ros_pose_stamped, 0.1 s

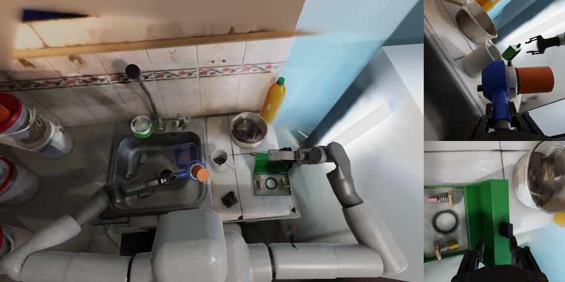R 384 -359 327, 35 29 -89, 94 -7 34, 38. L 351 105 303, 29 -93 -24, -48 -36 80, 24. Camera 42 -45 1238, 45 -2 -89, -8 -100 -2
right_pose: {position: {x: 0.3842, y: -0.3588, z: 0.3271}, orientation: {x: 0.695, y: 0.680, z: 0.231, w: 0.018}}
right_gripper: {position: 0.0382}
left_pose: {position: {x: 0.3515, y: 0.1055, z: 0.3032}, orientation: {x: 0.779, y: -0.115, z: 0.267, w: 0.556}}
left_gripper: {position: 0.0240}

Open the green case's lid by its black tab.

right_pose: {position: {x: 0.3841, y: -0.3592, z: 0.3275}, orientation: {x: 0.695, y: 0.680, z: 0.231, w: 0.018}}
right_gripper: {position: 0.0395}
left_pose: {position: {x: 0.3468, y: 0.1092, z: 0.2976}, orientation: {x: 0.782, y: -0.084, z: 0.252, w: 0.564}}
left_gripper: {position: 0.0000}
